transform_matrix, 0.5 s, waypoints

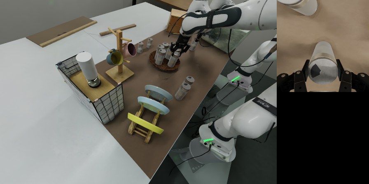R 523 -272 105, 1 1 -100, 32 -95 0, 57. L 525 148 122, 0 0 -100, -72 -69 0, 57. Camera 298 928 619, 32 -49 -81, -74 -66 11
right matrix: 0.949 0.315 0.005 0.523 0.315 -0.949 0.006 -0.272 0.007 -0.004 -1.000 0.105; gripper: 0.057
left matrix: 0.695 -0.719 0.000 0.525 -0.719 -0.695 0.001 0.148 0.000 -0.001 -1.000 0.122; gripper: 0.057

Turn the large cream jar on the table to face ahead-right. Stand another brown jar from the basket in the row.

right matrix: 0.979 0.205 0.000 0.501 0.205 -0.979 0.001 -0.273 0.000 -0.001 -1.000 0.136; gripper: 0.017
left matrix: 0.703 -0.711 -0.001 0.519 -0.711 -0.703 0.001 0.150 -0.001 0.000 -1.000 0.158; gripper: 0.017
